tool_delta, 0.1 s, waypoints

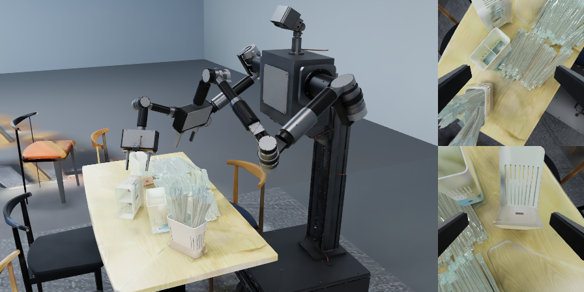R -352 743 1767, -8 86 -51, -99 1 16, 82. L -134 569 1614, -33 91 24, 61 1 79, 82. Camera 927, 0 34 94, 100 0 0

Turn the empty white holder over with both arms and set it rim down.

R505504508499498502501 L500500500500500500500
